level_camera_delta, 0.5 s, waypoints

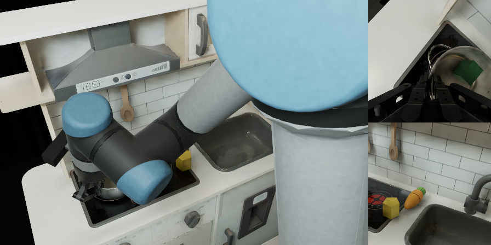R -194 587 496, -15 95 29, 40 -21 89, 6. Camera 641, 0 63 78, 100 0 0

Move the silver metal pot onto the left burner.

R497500501500500500494
